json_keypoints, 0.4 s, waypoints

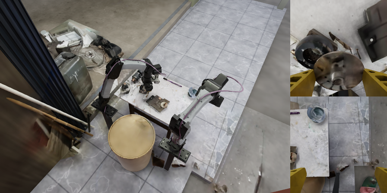R 274 -354 320, 47 0 -88, -1 -100 -1, 94. L 299 102 97, -3 3 -100, -61 -79 0, 61. Camera -443 -361 1172, 50 32 -81, 54 -84 0
{"right": {"points": [218.1, -354.3, 426.2, 274.5, -297.0, 320.4, 273.5, -411.4, 319.7]}, "left": {"points": [302.3, 99.2, 217.3, 274.5, 70.2, 97.2, 324.0, 134.4, 97.6]}}

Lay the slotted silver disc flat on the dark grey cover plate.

{"left": {"points": [240.3, -0.8, 201.4, 208.9, -18.8, 81.7, 266.5, 21.2, 81.1]}}
